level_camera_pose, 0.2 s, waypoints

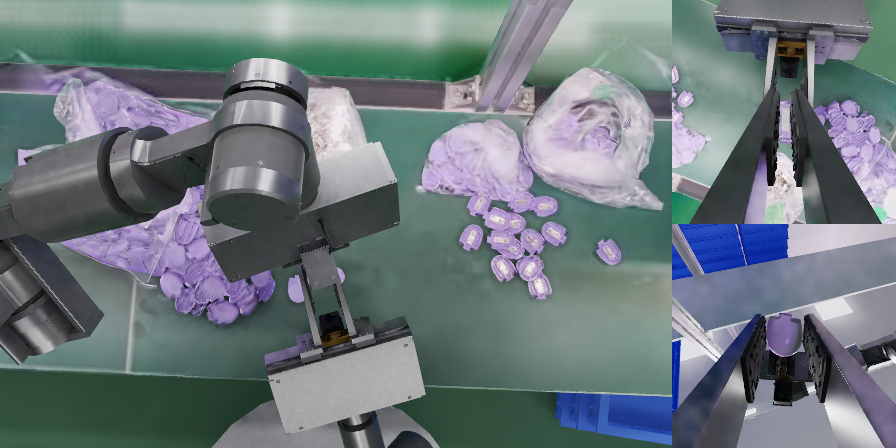R -19 881 112, -22 -57 79, -96 0 -27, 25. L -16 842 111, 10 96 -26, -94 1 -33, 6. Camera 1041, 0 98 19, 100 0 0
R495720278478443579404500473025 L496711278510596474406501467006

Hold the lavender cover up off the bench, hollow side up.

R495720278478443579404500473022 L496710278513596475409501458044
